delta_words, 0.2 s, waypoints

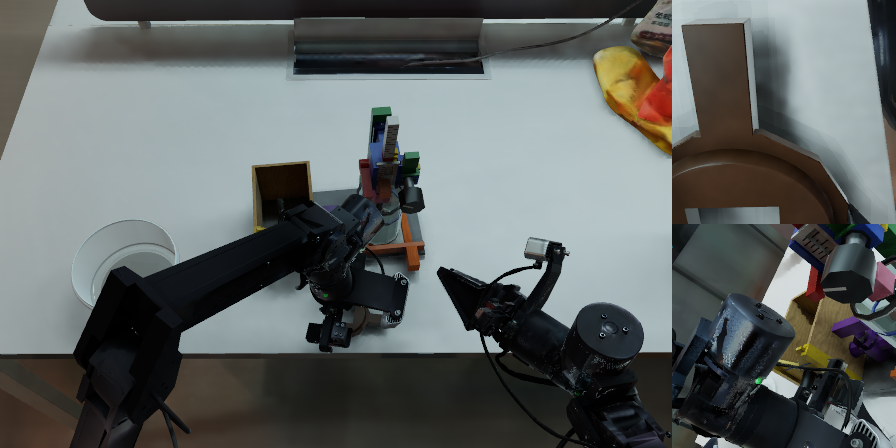R 135 646 311, -70 14 70, 50 80 34, 30. L 8 837 345, 17 99 -3, -19 0 -98, 71. Camera 852, 0 86 51, 100 0 0

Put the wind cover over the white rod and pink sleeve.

R right 0 tipaway 0 open 1 L up 7 near 1 ccw 1 close 41
